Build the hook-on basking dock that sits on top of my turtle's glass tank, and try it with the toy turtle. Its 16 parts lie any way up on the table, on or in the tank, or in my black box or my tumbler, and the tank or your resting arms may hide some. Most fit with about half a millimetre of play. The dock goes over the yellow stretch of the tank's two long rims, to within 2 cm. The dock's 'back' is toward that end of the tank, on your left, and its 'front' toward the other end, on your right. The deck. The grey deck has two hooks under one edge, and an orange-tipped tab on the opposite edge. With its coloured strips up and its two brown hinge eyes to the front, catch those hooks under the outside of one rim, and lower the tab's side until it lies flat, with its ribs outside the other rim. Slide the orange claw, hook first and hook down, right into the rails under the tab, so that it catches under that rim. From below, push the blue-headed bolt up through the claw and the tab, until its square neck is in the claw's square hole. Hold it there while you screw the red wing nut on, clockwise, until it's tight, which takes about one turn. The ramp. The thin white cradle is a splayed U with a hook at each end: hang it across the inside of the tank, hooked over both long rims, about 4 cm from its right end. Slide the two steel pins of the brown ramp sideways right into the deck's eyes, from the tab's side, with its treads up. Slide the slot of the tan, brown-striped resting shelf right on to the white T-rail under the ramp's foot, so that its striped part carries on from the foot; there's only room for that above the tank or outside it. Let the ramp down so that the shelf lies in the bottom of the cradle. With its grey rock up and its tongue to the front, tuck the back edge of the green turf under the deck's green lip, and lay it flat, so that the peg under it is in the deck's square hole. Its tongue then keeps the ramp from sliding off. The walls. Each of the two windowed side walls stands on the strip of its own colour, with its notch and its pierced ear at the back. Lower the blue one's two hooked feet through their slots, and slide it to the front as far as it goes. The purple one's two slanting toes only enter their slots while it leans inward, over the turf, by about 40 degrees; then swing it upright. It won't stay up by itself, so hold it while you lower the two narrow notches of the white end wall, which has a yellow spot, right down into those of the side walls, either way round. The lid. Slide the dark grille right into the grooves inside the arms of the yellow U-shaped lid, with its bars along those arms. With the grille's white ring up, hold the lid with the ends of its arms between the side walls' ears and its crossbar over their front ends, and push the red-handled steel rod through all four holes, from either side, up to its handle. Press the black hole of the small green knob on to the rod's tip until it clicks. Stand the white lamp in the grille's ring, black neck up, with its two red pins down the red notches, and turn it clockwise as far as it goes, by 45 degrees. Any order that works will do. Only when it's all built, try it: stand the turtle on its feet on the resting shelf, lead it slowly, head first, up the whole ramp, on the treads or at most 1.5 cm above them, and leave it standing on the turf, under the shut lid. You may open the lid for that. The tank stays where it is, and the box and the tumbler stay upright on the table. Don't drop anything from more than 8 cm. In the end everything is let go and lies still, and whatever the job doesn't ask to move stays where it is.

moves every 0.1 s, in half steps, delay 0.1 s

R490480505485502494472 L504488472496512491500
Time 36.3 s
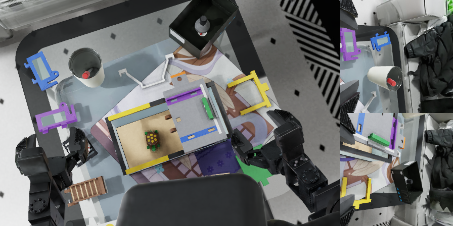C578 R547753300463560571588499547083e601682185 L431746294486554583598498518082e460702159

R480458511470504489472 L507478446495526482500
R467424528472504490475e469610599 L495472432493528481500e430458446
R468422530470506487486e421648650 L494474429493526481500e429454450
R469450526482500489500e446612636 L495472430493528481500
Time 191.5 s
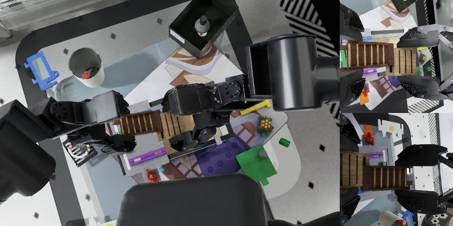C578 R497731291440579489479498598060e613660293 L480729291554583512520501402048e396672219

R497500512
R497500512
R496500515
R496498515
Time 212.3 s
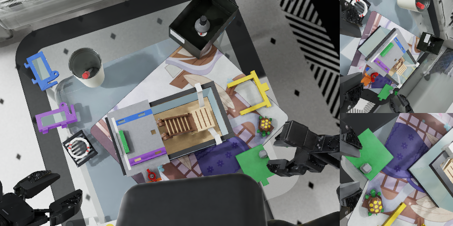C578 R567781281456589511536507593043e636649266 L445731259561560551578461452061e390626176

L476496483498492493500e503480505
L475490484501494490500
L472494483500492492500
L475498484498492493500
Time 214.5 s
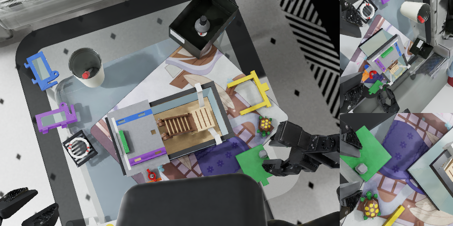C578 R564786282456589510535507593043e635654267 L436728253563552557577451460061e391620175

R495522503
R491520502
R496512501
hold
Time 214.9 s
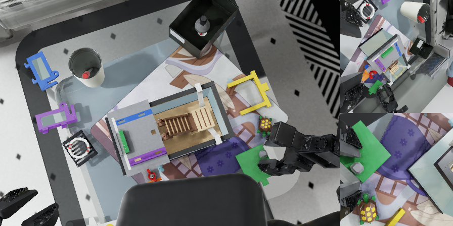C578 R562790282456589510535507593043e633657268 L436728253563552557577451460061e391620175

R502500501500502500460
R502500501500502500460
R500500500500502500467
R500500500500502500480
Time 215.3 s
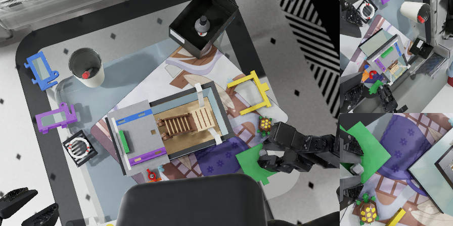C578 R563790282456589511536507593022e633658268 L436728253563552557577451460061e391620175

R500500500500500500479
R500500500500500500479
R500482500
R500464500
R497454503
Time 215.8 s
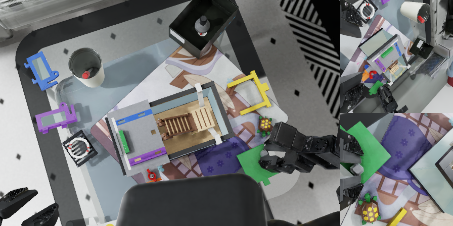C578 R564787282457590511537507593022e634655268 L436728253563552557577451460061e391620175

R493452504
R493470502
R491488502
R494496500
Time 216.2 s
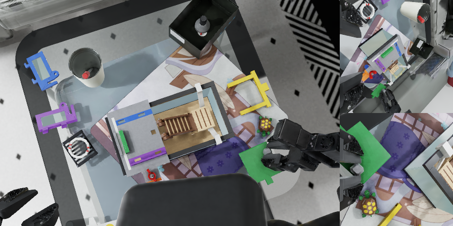C578 R564782282457590511537506593022e636650267 L436728253563552557577451460061e391620175

R496496501
R496496501
R496496501
R496498501
R496498501
R496498501
R496498501
R496498501
R498498501
R498498501
R474468505501484498490
R452440509500470494490
R432422520503464497490
R432422518503462497490
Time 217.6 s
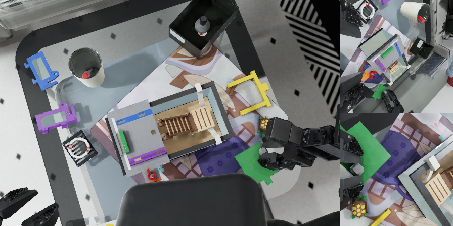C578 R556773282459591502520507598022e635649269 L436728253563552557577451460061e391620175

R437422515502464494490
R435422516504464495490
R432426518503462497490
R432432518503462497490
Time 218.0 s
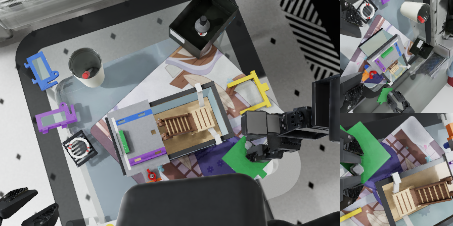C578 R545758284465593491493507600022e631651274 L436728253563552557577451460061e391620175

R432446520502466499490
R430458517502468499490
R452474513502478499490
R449484512500478500490e459534532
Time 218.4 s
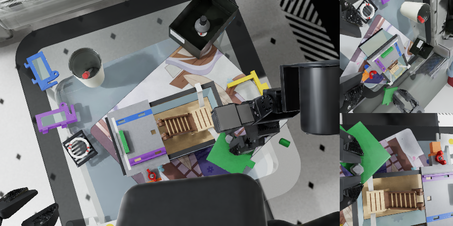C578 R532749286469594485472506596022e623657284 L436728253563552557577451460061e391620175

R440492512498472499490e446540541
R443494510498478501490
R448498514498480499490
R439502516498474499490
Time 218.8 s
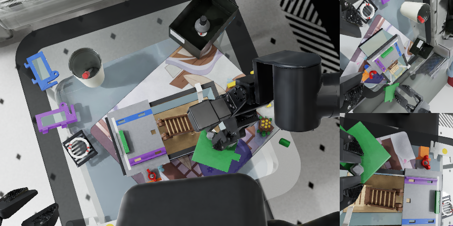C578 R521748288473594477455509589022e613663291 L436728253563552557577451460061e391620175

R444502513498476501490
R446502515498478499490
R437502517498474499490
R444500515499478502490
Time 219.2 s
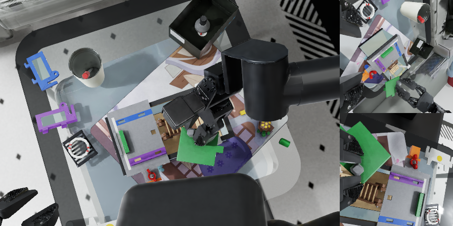C578 R508748289477593470438510578022e600665299 L436728253563552557577451460061e391620175

R447502518498480501490
R439502516495474503490
R443500517497478503490
R446502520498480501490
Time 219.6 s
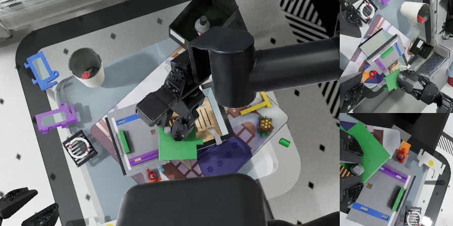C578 R496748291481591463426511566022e587666304 L436728253563552557577451460061e391620175

R437502517497474503490
R445502517497478503490e440514505
R455506518498484501490e446514501
R454508514495484503490
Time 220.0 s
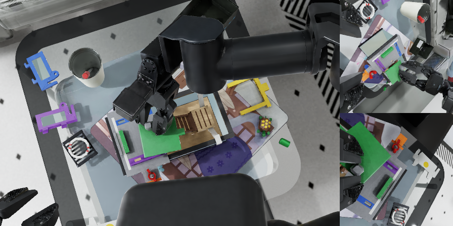C578 R485748293486590458416511553022e575667306 L436728253563552557577451460061e391620175

R457506510498484501490
R468506516500488500490
R480504511499492502490
R493512510
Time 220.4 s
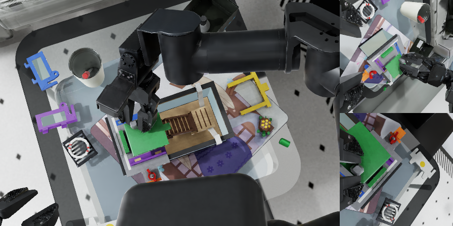C578 R477749294488589455411511544022e566669306 L436728253563552557577451460061e391620175

R498516506
R498518499
R498518501
R498518501500498500490
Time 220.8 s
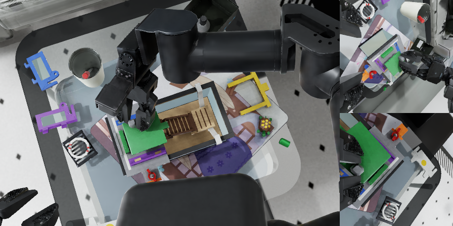C578 R477752295488589455411511544022e564670305 L436728253563552557577451460061e391620175

R498518501
R499514502
R501508502
R500504500
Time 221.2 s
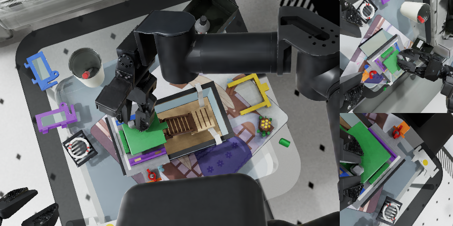C578 R477754295489589455410511543022e563671305 L436728253563552557577451460061e391620175

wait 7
R501512502
R501522502
R502528501
R502526499
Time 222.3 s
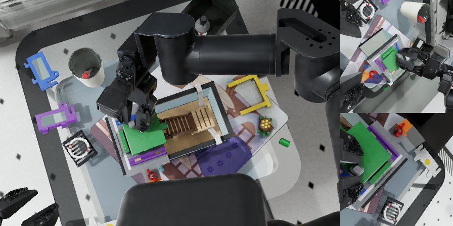C578 R477758295489589455410510543022e562672304 L436728253563552557577451460061e391620175

R502516499
R496508499
R490508497
R489506495
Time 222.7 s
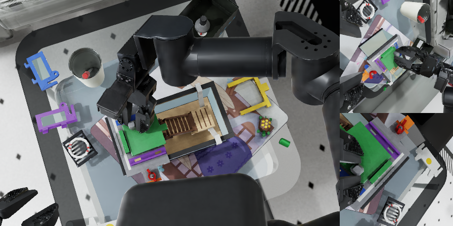C578 R475759295489589455410510543022e561673303 L436728253563552557577451460061e391620175

R491506495
R497508497496500505490
R504510499494500513490
R508510500494502515490
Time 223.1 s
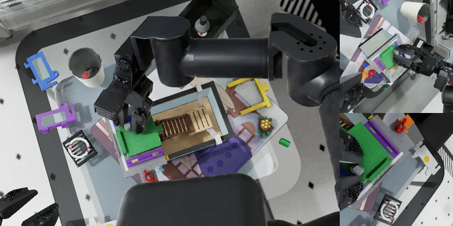C578 R474760295484587453409506542022e561674303 L436728253563552557577451460061e391620175

R510512501495502511490
R511512499496502505490
R509512498
R509512496
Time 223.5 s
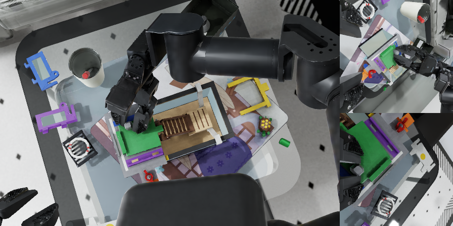C578 R474760295478585452410501543022e564675302 L436728253563552557577451460061e391620175

R509512496
R509512496
R509512496
R509512496
R509512496
R509512496
R509512496
R509512496
R509512496
R509512496
R504506499
R499502502
R499502502499500498514
R502502501501500498507
R503500503501500498505
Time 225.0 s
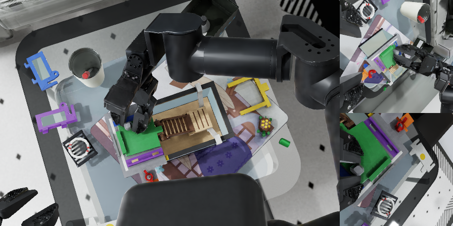C578 R474760295479585451410503543028e564675302 L436728253563552557577451460061e391620175

R502498501
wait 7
R503490505
R504480509
R508460523
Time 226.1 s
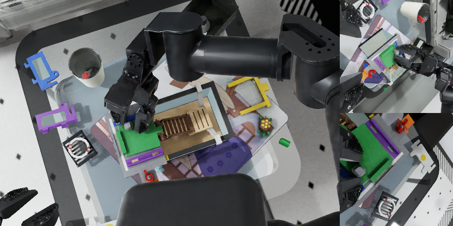C578 R474758296480585451410503542028e564674303 L436728253563552557577451460061e391620175

R510444530
R503462520516502494515
R492486500529502486515
R487494480532500482511
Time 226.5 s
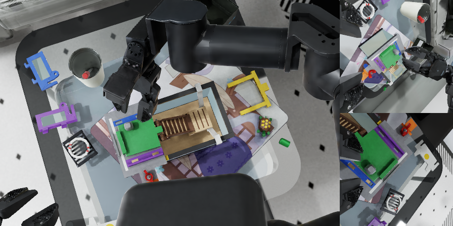C578 R476752300485591461411504545038e565669305 L436728253563552557577451460061e391620175

R488494484532500482500
R490494485530500482500
R492494485530500482500
R495496490520498489500
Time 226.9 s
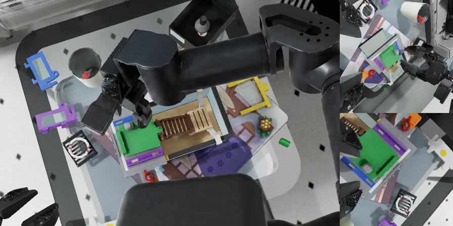C578 R474751298497598483412506547042e556666306 L436728253563552557577451460061e391620175

R495498490520498489500e460500493
R495500496528502483500e441498487
R490498483518500489500
R497500495507500496500
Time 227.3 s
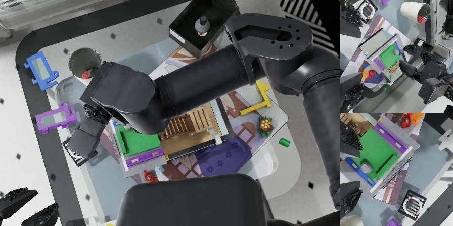C578 R472750295506600497412507548042e548664305 L436728253563552557577451460061e391620175

R503500505
hold
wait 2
R501514498503498503500
R503526497507498506500
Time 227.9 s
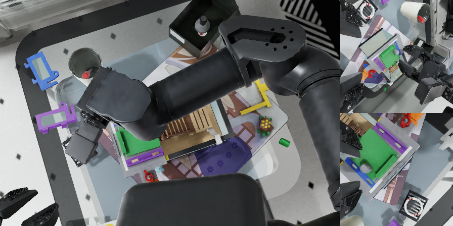C578 R472751296505600500412505548042e546664304 L436728253563552557577451460061e391620175

R508530494507498504500
R506520493
R502516494
R499516498
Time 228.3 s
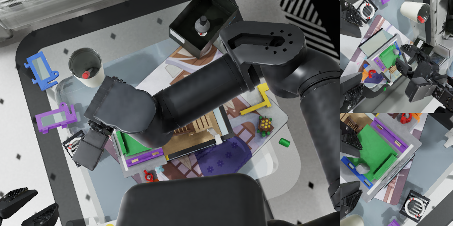C578 R473755296503600503412502547042e547667303 L436728253563552557577451460061e391620175

R500518500e506520493
R500516500e509522492
R503518497
R502518501
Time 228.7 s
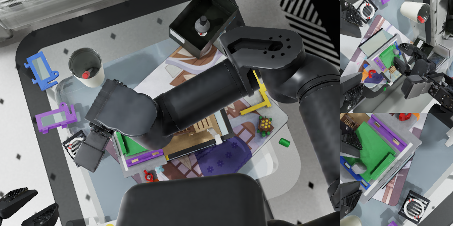C578 R473758295504600503412502547042e548669302 L436728253563552557577451460061e391620175

R501510502
R501506502
R500502500
R500502500499500502460
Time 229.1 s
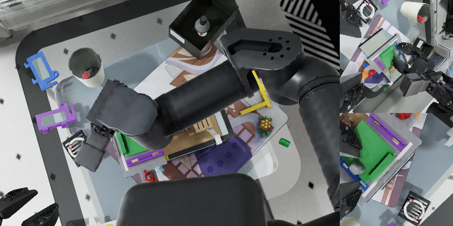C578 R473759295504600503412502547042e548670302 L436728253563552557577451460061e391620175

R500502500499500502460
R500502500500500500468
R498502501502500501480
R498502501502500501479
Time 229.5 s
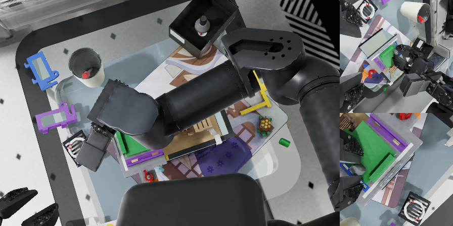C578 R473760296503600503412502547022e548670302 L436728253563552557577451460061e391620175

R498502499500500500479
R498502501
R498500501
R498500501
R500502500
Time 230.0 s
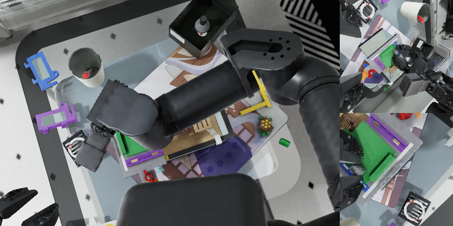C578 R473760295504600503412502547022e548670302 L436728253563552557577451460061e391620175

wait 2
R498500499501498504490
R499500498500496506490
R499498496500494506490
R499498496499496504490
R499502498
